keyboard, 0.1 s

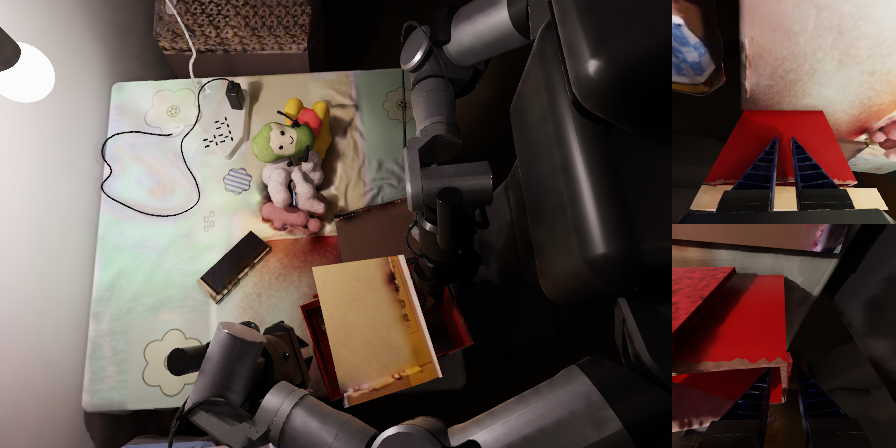R 216 862 106, 15 89 -42, 93 1 36, 32. L -56 868 7, 27 96 10, -35 0 94, 21. Camera 956, 0 96 28, 100 0 0

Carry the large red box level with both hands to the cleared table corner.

R> a1 r1 x32 L> a1 s2 x1
